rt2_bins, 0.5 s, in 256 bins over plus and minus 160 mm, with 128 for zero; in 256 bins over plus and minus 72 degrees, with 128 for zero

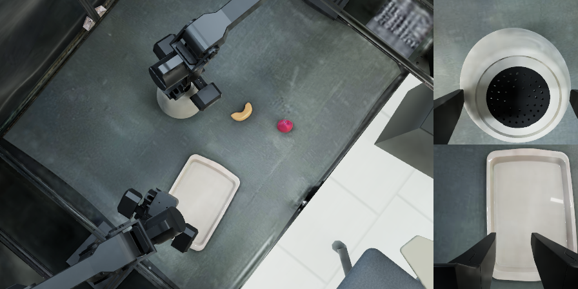R 52 -260 132, -2 45 -89, 99 13 4, 28. L -111 -4 146, -8 -26 -96, -97 23 2, 83. Camera 133 -168 1410, -7 8 -99, 78 63 0

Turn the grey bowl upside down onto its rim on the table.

0 136 118 122 113 126 130 172 127 128 105 136 127 128 30
